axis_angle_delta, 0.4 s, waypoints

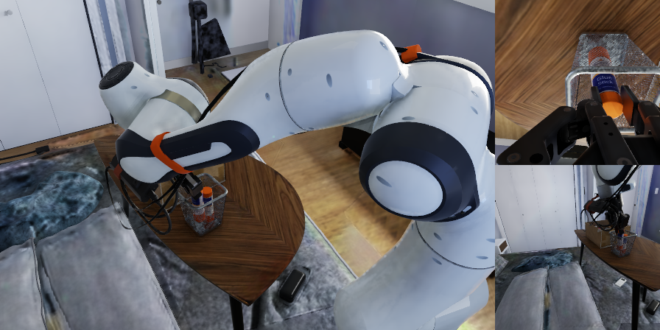R 473 128 128, 2 -34 -94, 100 5 0, 25. Camera -141 433 739, 63 -47 -62, -59 -80 1

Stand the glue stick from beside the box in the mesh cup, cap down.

position: 0.2 0.0 -1.9; rotation: -0.05 -0.99 -0.10 0.5; gripper: 0.0
